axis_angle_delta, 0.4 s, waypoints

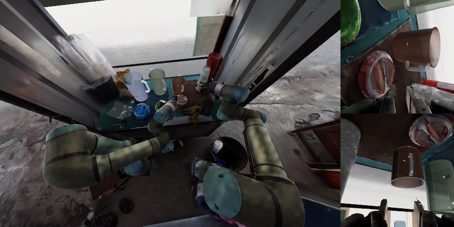R 599 -126 1096, 67 55 -50, -64 77 0, 40. L 510 37 1000, 79 -24 -57, 55 -16 82, 18. Camera 63 11 1654, 44 9 -89, 10 -99 -5

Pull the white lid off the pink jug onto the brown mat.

done
